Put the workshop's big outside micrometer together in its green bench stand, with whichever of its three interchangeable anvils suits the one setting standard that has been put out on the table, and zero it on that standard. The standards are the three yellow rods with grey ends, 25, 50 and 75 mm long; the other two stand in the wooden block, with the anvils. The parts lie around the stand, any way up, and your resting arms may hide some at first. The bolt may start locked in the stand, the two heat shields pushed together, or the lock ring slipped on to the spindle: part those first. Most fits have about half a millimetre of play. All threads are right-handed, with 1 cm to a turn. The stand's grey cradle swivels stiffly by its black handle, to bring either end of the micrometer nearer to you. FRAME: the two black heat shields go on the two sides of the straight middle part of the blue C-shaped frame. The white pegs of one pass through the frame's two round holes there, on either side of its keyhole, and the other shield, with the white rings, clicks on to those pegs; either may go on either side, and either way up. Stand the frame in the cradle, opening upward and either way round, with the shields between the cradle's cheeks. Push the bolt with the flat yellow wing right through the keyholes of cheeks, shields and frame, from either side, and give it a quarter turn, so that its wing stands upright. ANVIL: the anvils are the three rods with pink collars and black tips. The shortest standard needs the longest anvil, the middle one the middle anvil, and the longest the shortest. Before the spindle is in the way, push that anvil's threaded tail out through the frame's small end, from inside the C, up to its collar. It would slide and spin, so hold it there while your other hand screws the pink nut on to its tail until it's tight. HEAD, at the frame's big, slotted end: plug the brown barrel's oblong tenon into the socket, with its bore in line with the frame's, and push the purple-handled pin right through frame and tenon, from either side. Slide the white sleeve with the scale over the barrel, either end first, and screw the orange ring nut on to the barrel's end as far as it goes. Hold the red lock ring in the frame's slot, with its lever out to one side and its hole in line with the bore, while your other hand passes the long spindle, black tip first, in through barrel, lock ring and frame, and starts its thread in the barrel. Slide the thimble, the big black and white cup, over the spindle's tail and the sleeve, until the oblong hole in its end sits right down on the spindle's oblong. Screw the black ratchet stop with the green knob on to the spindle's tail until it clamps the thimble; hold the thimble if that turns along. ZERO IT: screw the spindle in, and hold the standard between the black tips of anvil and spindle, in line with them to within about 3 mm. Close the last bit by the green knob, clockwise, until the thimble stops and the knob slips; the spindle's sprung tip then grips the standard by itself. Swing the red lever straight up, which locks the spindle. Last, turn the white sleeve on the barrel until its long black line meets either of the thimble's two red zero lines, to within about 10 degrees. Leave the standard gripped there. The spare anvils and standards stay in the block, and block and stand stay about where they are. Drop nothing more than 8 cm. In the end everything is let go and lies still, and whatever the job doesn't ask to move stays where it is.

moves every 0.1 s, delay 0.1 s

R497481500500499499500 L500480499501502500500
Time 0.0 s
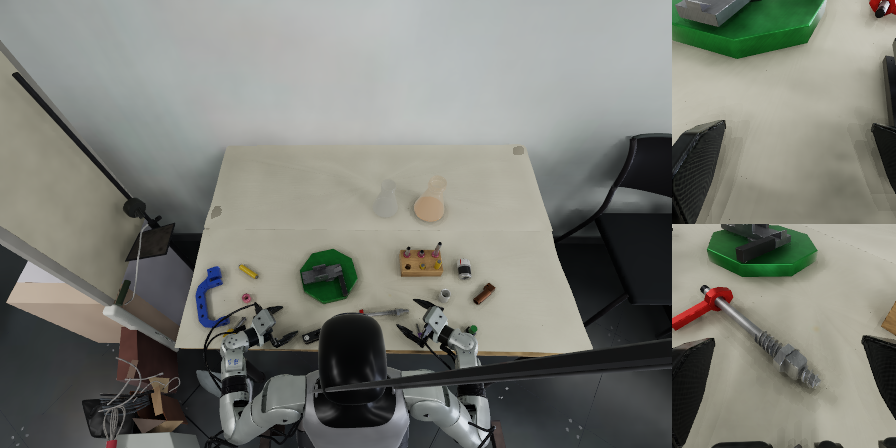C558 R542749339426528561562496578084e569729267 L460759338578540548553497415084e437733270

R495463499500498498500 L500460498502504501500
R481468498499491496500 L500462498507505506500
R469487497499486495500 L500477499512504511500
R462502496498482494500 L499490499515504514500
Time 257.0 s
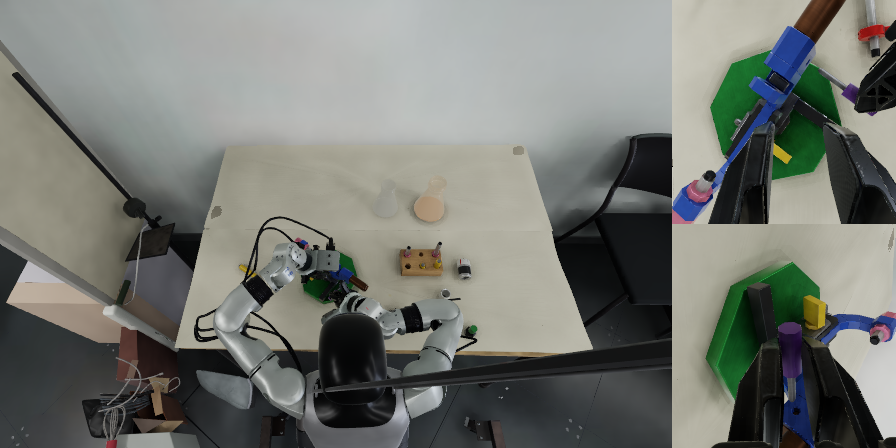C558 R491740349446568550453427549011e558709323 L488725360545588512493517402027e439687317

L500509493493499499500
L500508494494499499500
L500507495494499499500
L500507495494499499500
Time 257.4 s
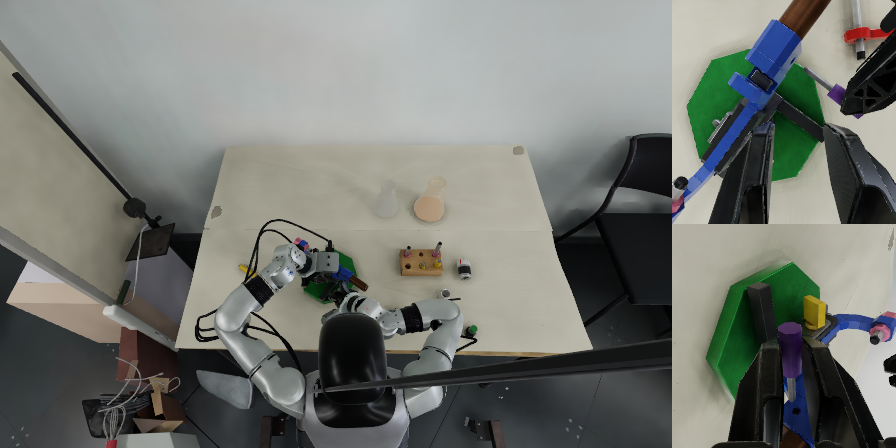C558 R491740349446568550453427549011e558709323 L487728358546589505495509400027e439689317

L500507495495499499500
L500505495496499499500
L501503497
L501501498
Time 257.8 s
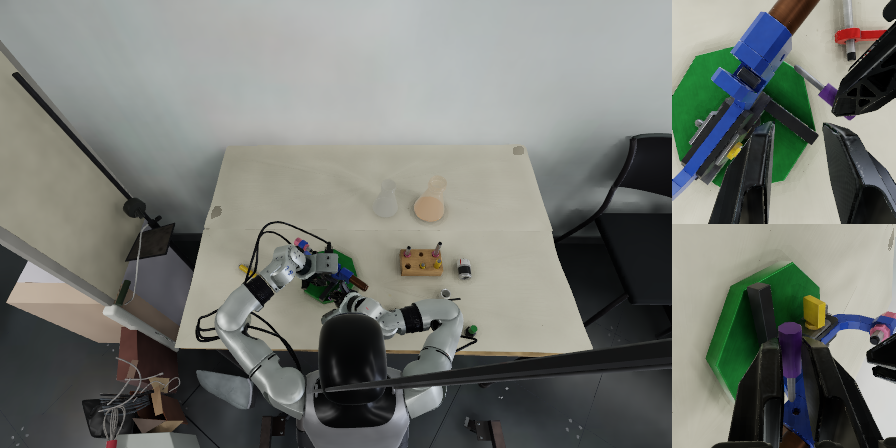C558 R491740349446568550453427549011e558709323 L487730356547588501497503400027e439690317

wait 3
R501499501
R503499503501499499490
R503499503
R502500502
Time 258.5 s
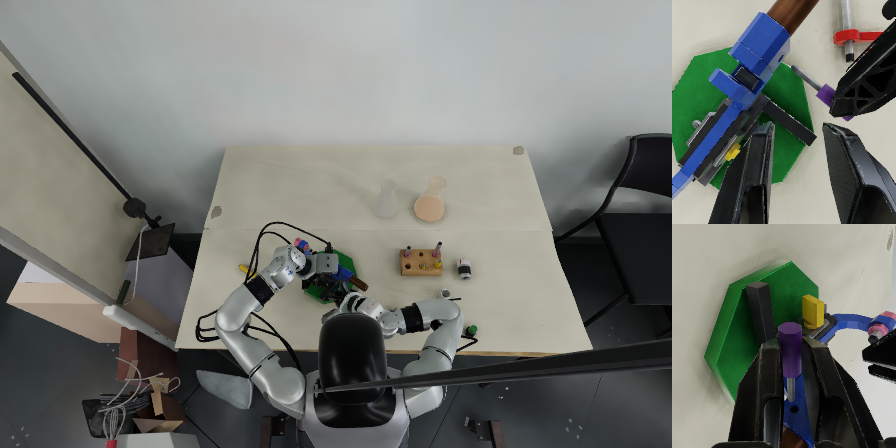C558 R491740349445567550452426548011e558709323 L488730356547588501497503400027e439690317

R503500503
R504501505
R505501506
R506502505
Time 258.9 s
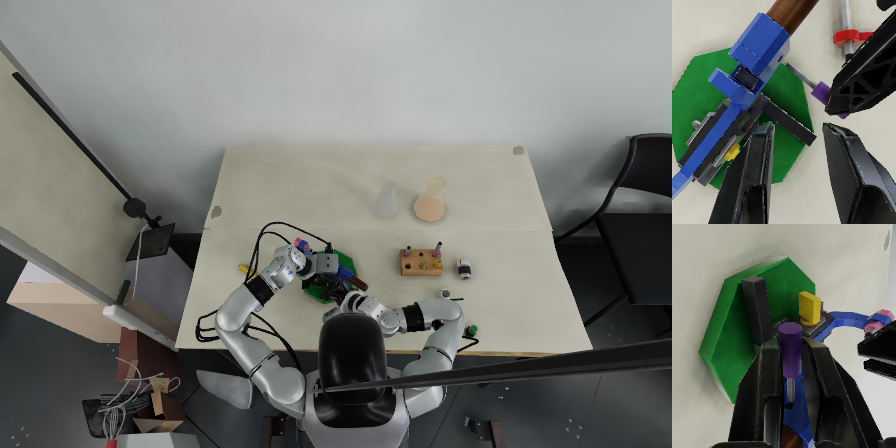C558 R491739350445567550452426546011e559708323 L488730356547588501497503400027e439690317

R507502505
R506503505
R506503505
R506503505
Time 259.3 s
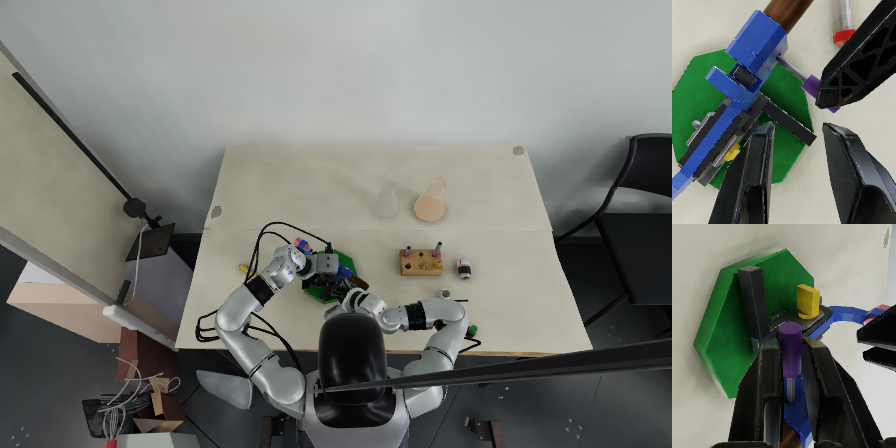C558 R492739352445567550452425546011e560708322 L488730356547588501497503400027e439690317

R506503504
R505503503
R505503503
R505503503
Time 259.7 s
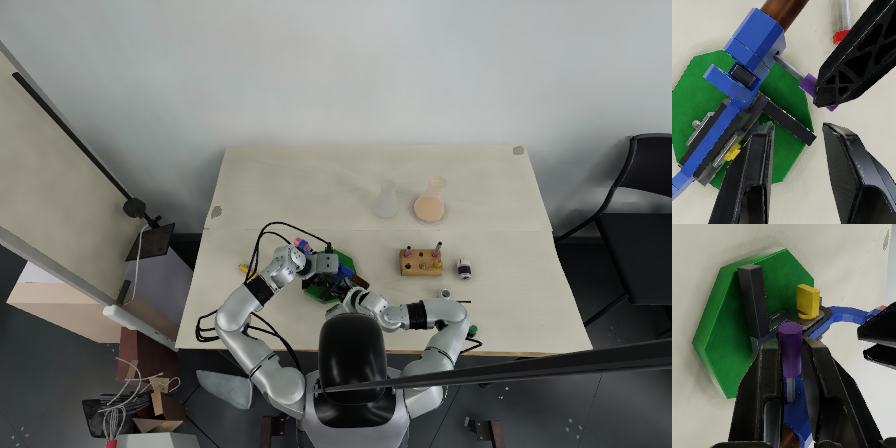C558 R492739352444567549451426545011e561707322 L488730356547588501497503400027e439690317

R505503502
R505503502
R505503502
R504503502
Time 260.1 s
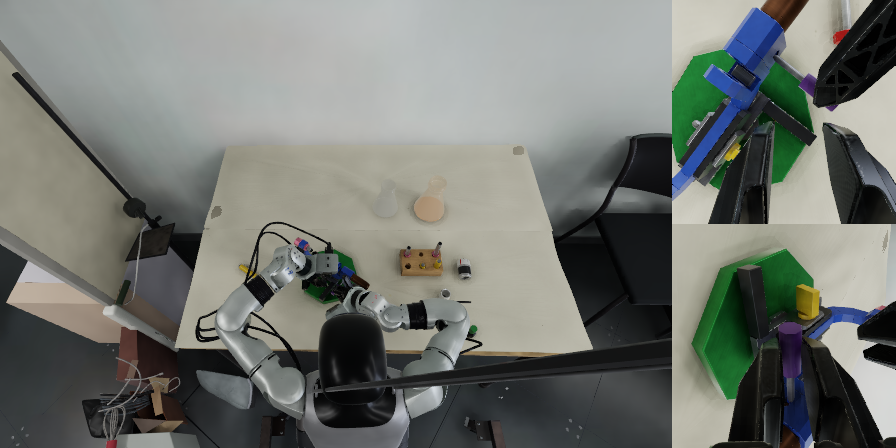C558 R493739352444567549451425546011e561707322 L488730356547588501497503400027e439690317

R504503502
R504502502
hold
R496500497
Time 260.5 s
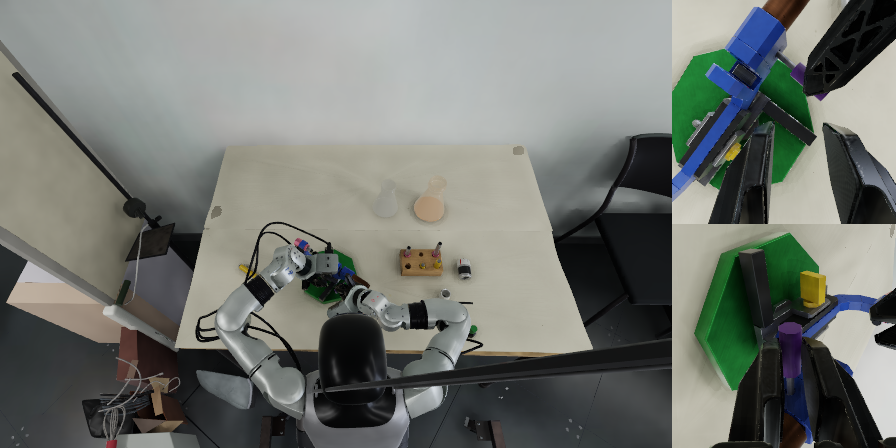C558 R495740354447567551453426548011e562707322 L488730356547588501497503400027e439690317

R497500497
R497500497
R497500497
R498500498
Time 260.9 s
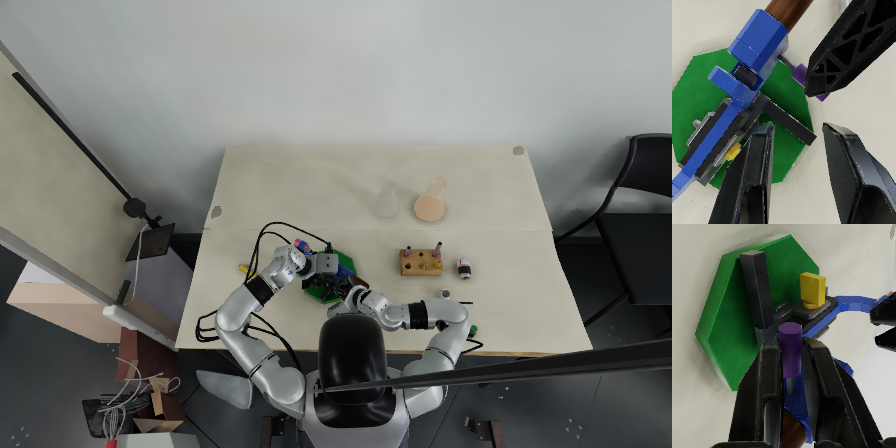C558 R494740354446568550452426548011e562707322 L488730356547588501497503400027e439690317

R498499498
R498500499
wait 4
R503500503
R505500506501499500490
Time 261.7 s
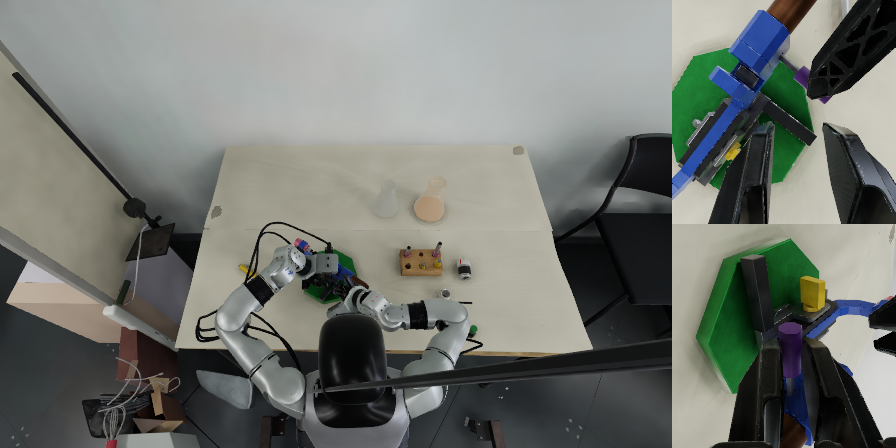C558 R494740353446568550452426548011e562707322 L488730356547588501497503400027e439690317

R505499505
R506499506
R506499507
R507499508501500501490
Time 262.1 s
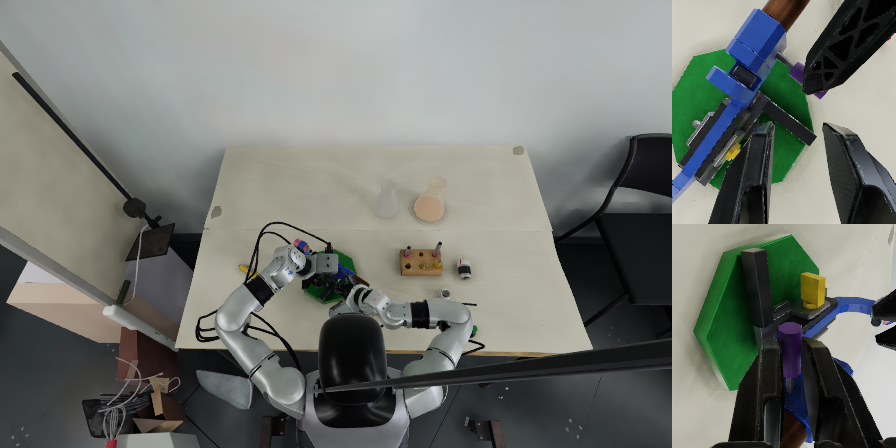C558 R495740354445567549451426546011e563707321 L488730356547588501497503400027e439690317

R507499508
R507499508
R506499507
R505499505
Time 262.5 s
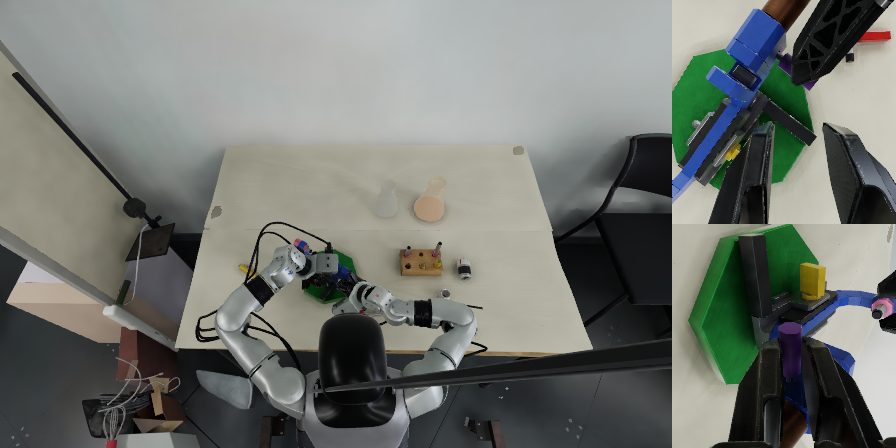C558 R496740356444567549450426545011e564706320 L488730356547588501497503400027e439690317

R504499504
R504499504
R504499504
R504499504
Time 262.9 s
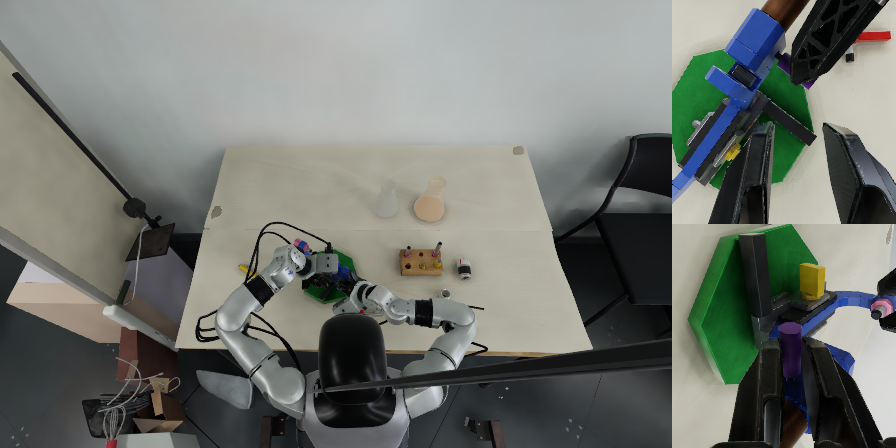C558 R497740356443567548450426545011e565706320 L488730356547588501497503400027e439690317

R504500504
R503500503
R503500503
R503500502
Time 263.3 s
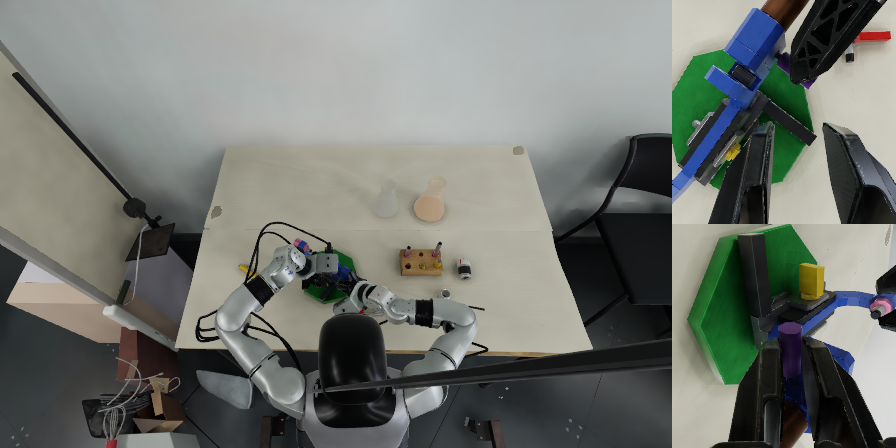C558 R497740356443566548451425545011e565706320 L488730356547588501497503400027e439690317

R503500502
R503500502
R502500502
R502500502
R502500502
R502500502
R502500502
R502500502
R502500501
R502500501
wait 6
R502500502500500499490
R504501503
R505501504500499499490
R505501505
R505501504
R504501504
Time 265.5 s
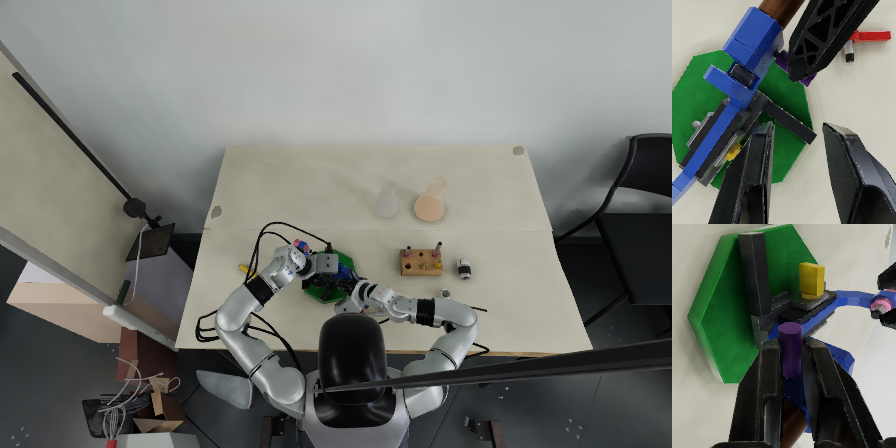C558 R497740357442567547450426544011e565706319 L488730356547588501497503400027e439690317

R504501504
R504501504
R504501504
R504501504
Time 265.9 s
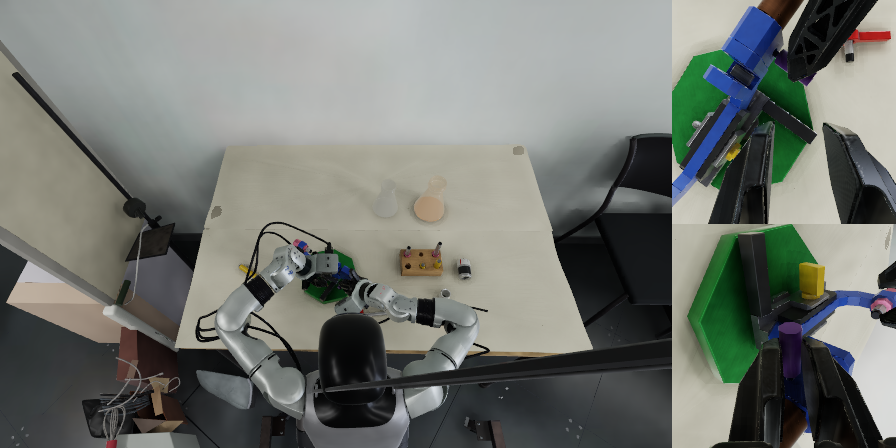C558 R497740357442567547449426544011e566706319 L488730356547588501497503400027e439690317

R504501504
R504501504
R504501504
R504501504
R504501504
R504501503
R504501503
R504501504500501500490
R505501505500500499490
R506501506500499499490
R506501507500499499490
R505501506
